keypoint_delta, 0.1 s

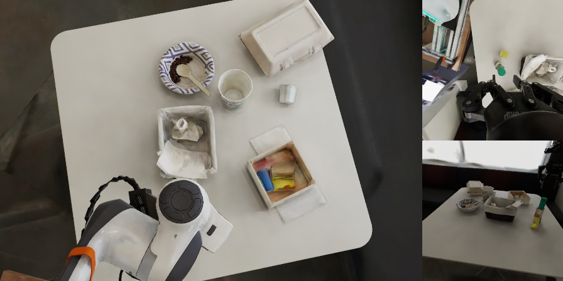R -45 1102 92, 0 100 0, -16 1 99, 54. Camera 1311, 0 97 24, 100 0 0

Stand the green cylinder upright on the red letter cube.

done
